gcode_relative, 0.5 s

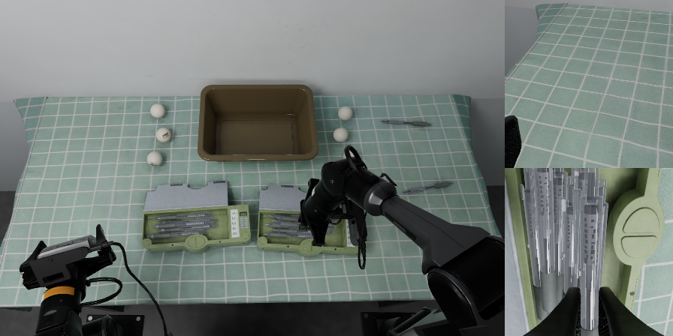R 230 -120 92, -9 20 -97, -99 4 10, 10. L 178 348 182, 86 29 -43, 30 -95 -5, 99. Camera 4 12 871, 42 -2 -91, -2 -100 1

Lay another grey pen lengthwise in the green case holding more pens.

T1 G91 G1 X-0.4 Y0.7 Z-8.6 A0.1 B0.2 C-0.1 S2.7
T2 G91 G1 X0.0 Y0.0 Z0.0 A0.0 B0.0 C0.0 S99.8
